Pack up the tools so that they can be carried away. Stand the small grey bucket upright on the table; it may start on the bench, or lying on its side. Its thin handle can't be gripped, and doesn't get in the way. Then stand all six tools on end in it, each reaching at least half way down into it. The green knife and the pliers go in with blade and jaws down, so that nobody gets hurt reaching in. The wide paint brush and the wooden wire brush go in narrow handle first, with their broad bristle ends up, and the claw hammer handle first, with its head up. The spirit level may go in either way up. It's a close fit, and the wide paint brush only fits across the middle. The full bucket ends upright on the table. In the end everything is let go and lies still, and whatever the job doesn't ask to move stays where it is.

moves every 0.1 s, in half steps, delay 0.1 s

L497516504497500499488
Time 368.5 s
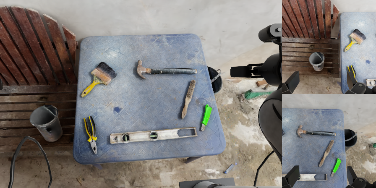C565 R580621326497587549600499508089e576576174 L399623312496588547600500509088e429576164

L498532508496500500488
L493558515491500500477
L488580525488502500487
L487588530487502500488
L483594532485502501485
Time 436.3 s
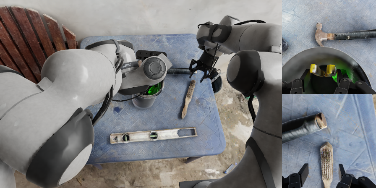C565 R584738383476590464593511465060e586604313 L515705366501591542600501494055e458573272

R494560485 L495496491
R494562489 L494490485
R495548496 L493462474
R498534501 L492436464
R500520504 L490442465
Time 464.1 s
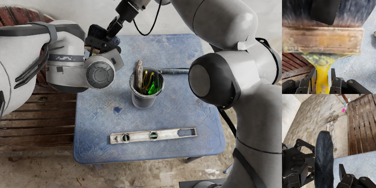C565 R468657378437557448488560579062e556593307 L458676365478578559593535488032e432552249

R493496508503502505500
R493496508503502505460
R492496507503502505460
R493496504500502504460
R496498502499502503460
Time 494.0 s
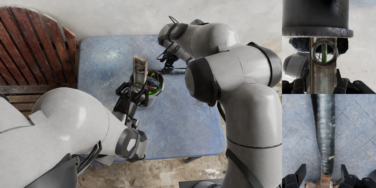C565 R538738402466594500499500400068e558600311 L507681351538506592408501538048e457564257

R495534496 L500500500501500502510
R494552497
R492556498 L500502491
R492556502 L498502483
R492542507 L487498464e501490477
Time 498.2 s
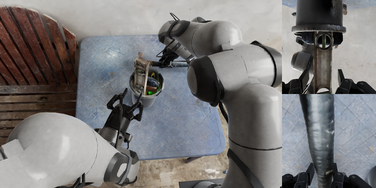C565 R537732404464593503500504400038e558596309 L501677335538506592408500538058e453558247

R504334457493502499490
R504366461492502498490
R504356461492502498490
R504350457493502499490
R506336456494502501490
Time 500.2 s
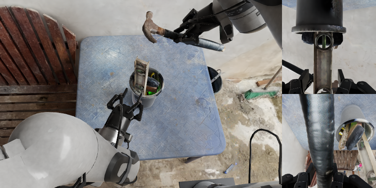C565 R538647380440579513491510401038e573551259 L501678335538506592408500538058e453558248

R496396422506510531490
R493422408509512541490
R493440395512512546490
R490458389514512551490
R487466389515512553490
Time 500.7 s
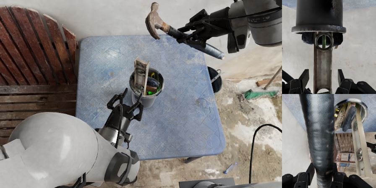C565 R538635368426564521483512402038e577548243 L501678335538506592408500538058e453558248

R482468396516512555490
R478466405517512557490
R475462416518512558490
R470458425518512558490
R465456437519512560490
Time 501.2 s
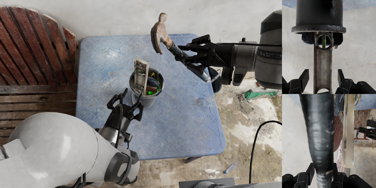C565 R535638352413537533471514405038e581548231 L501678335538506592408500538058e453558248

R463454445519512560490
R457454455519512560490
R458454464519512560490
R455458477519512560490
R457464487518510558490
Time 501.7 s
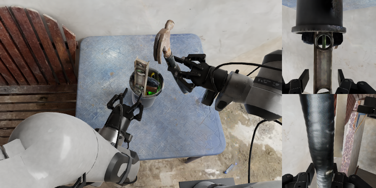C565 R528637342410503543457513410038e583549231 L501678335538506592408500538058e453558248

R469470497514506542490
R473476505511504537490
R476474511512502534490
R476468511512502534490
R477472508511502533490
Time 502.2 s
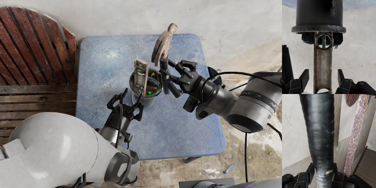C565 R522637341415479548449509415038e580549245 L501678335538506592408500538058e453558248

R483476507507498526490
R484474504506498524490
R482470505506498524490
R479466507509498525490
R478466505508496523490
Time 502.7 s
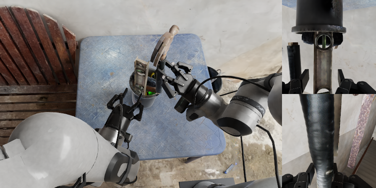C565 R520638342420469551444507417038e576550257 L501678335538506592408500538058e453558248

R479468503506494519490
R483468502506492515490
R489466504505492513490
R490462503506492511490
R490460503504492511490
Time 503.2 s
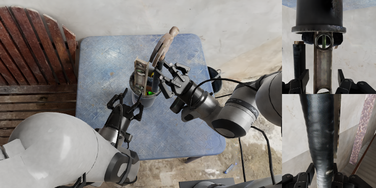C565 R519638342422465552443505418038e573552262 L501678335538506592408500538058e453558248

R490466503503492510490
R491476500499492507490
R496488500498494505490
R499496498
hold
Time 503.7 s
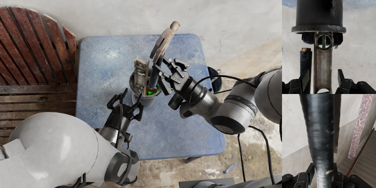C565 R517634343422460548445505416038e572552262 L501678335538506592408500538058e453558248

R501502497
R501502497
R501502497
R501502497
R501502497
R501502497
R501502497
R501502497
R501506497
R504510498
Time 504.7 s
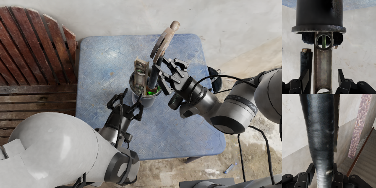C565 R517634342422460548446504416038e572552263 L501678335538506592408500538058e453558248

R502518499
R503524501
R502526508
R501526515
R501526522
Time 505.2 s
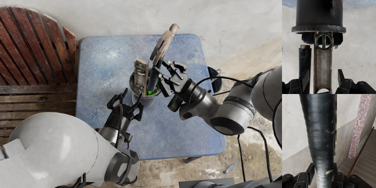C565 R517637342422460548447502415038e571553266 L501678335538506592408500538058e453558248

R499524528505502497490
R498526526505502497490
R498528522506504499490
R500522516506504499490
R500522513504504500490
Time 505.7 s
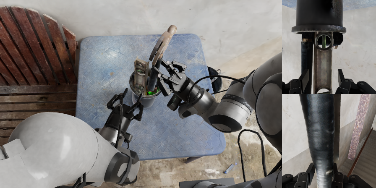C565 R517641344421461547448502415038e568556272 L501678335538506592408500538058e453558248

R500522513504504500490
R501520511504504500490
R501518511504506500490
R501518511504506500490
R503518510504506500490
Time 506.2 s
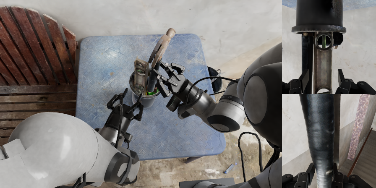C565 R517644345421461547448502415038e566559276 L501678335538506592408500538058e453558248

R503512510504506500490
R503508510504506500490
R501504511506506499490
R501500511506506499490
R501500511507506501490
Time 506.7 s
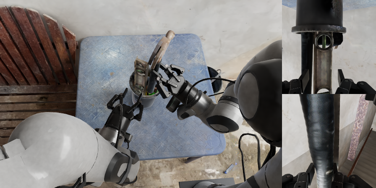C565 R517646345421461547448503415038e566560279 L501678335538506592408500538058e453558248

R502500508504504500490
R501502506
R502502504
hold
hold
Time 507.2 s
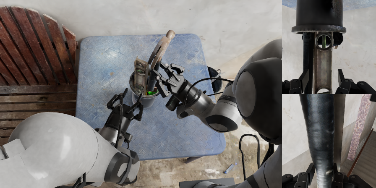C565 R517646346422460548446504416038e565561280 L501678335538506592408500538058e453558248

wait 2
R500506500
R500512500
R501530502
R501546502
R500562504
R500572504
R500576504
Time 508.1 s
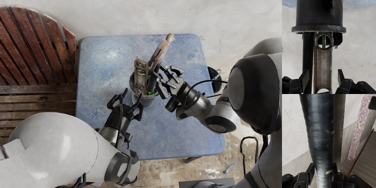C565 R517651346422460548446505416038e564565285 L501678335538506592408500538058e453558248

R500578504
R501578506
R503578505
R503578505
R502578504
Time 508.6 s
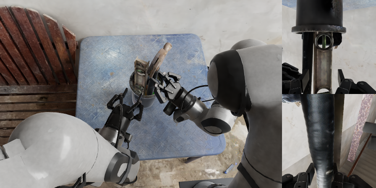C565 R517663346422460548446504416038e561576296 L501678335538506592408500538058e453558248

R504578503
R503576501
R503576501
R502572499
R502556499
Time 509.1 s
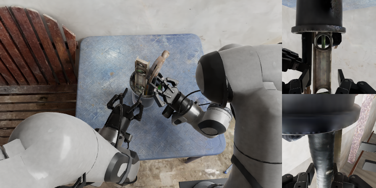C565 R518676347422460549445505416038e560588305 L501678335538506592408500538058e453558248

R501548497
R500540496
R500536496
R499532494
R501526493
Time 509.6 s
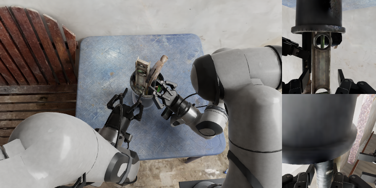C565 R518683348422460549445505416038e560596309 L501678335538506592408500538058e453558248

R501524493
R501522493
R500524491
R500522491
R500518491
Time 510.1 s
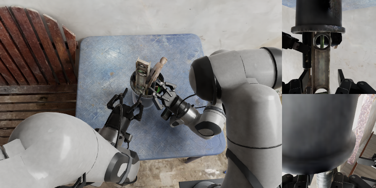C565 R518687349422460549445505416038e560599311 L501678335538506592408500538058e453558248

R499512489
R499508489
R499506489
R499504489
R499504489
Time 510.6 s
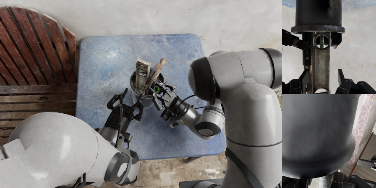C565 R518688349422460549445505417038e560601312 L501678335538506592408500538058e453558248

R499502489
R499502489
R497502490
R498502492
R499500494
hold
